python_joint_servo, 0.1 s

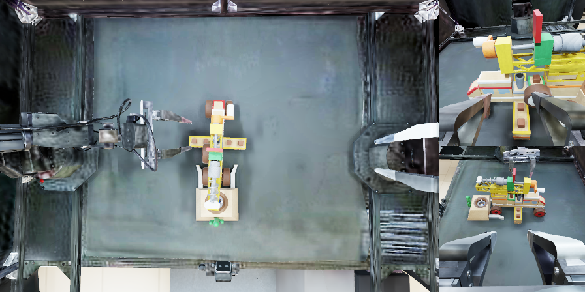R joints 1 -62 40 -2 58 1, 1 -260 321, 2 80 -60, 100 0 3, 38. L joints 14 -10 65 19 -36 -7, 51 92 130, 3 -94 -35, -100 0 -8, 51. Camera -1 1 700, 4 2 -100, 1 -100 -2
right.servo_j([0.011, -1.085, 0.693, -0.043, 1.011, 0.020])
right.gripper.move(0.038)
left.servo_j([0.249, -0.182, 1.127, 0.335, -0.621, -0.122])
left.gripper.move(0.051)

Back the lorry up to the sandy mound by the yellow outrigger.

right.servo_j([-0.007, -1.051, 0.707, 0.000, 1.007, -0.001])
left.servo_j([0.302, 0.100, 1.207, 0.363, -1.051, -0.088])
